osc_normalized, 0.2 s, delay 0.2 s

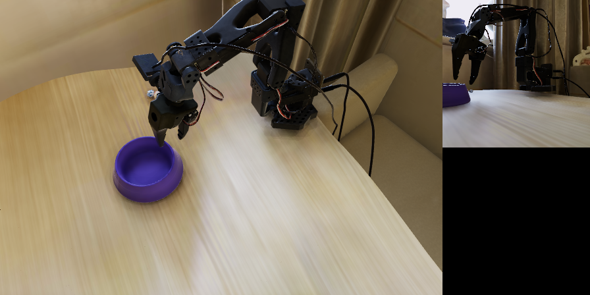R 211 7 53, 29 1 -96, 93 23 29, 33. Camera 274 359 553, -22 -50 -83, -91 41 0

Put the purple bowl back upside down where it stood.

[0.013, 0.002, -0.060, 0.002, -0.011, 0.000, 0.42]
